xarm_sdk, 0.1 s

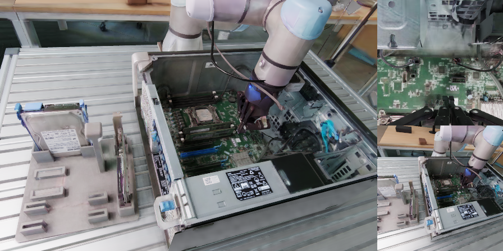R 414 43 56, 0 0 -100, 100 0 0, 1. Camera 724 -273 496, -59 30 -75, 29 95 15
arm.set_servo_cartesian([414.5, 42.8, 55.7, 179.8, -0.2, 90.1])
arm.set_gripper_position(6)

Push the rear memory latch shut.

arm.set_servo_cartesian([415.1, 24.0, 86.3, 179.7, 1.1, 90.0])
arm.set_gripper_position(0)
